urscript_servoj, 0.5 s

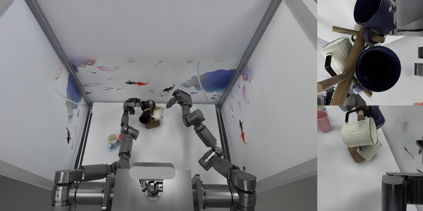R joints -54 106 -130 82 142 67 73, 635 -118 307, -1 64 -77, -75 51 43, 124, tips -62 -27 152, -103 -169 146, -78 -190 142, -6 -90 64. L joints -111 -127 -115 61 -100 10 -114, 662 135 227, 21 -98 -3, 63 16 -76, 103, tips -62 59 143, -83 173 130, -63 202 126, -11 105 32. Camera -106 -17 1418, 54 0 -84, 2 -100 1
servoj([-0.9342, 1.8415, -2.2611, 1.4338, 2.4837, 1.1626, 1.2702]) # right
rq_move(0) # right
set_thumb([-0.062, -0.027, 0.152]) # right
set_index([-0.103, -0.169, 0.146]) # right
set_middle([-0.078, -0.190, 0.142]) # right
set_ring([-0.006, -0.090, 0.064]) # right
servoj([-1.9398, -2.2186, -2.0125, 1.0570, -1.7506, 0.1686, -1.9889]) # left
rq_move(51) # left
set_thumb([-0.062, 0.059, 0.143]) # left
set_index([-0.083, 0.173, 0.130]) # left
set_middle([-0.063, 0.202, 0.126]) # left
set_ring([-0.011, 0.105, 0.032]) # left

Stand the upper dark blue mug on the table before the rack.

set_index([-0.103, -0.170, 0.146]) # right
set_middle([-0.079, -0.190, 0.142]) # right
servoj([-1.9508, -2.2390, -2.0167, 1.0272, -1.7731, 0.2413, -2.0195]) # left
rq_move(49) # left
set_index([-0.083, 0.172, 0.130]) # left
set_middle([-0.063, 0.201, 0.127]) # left
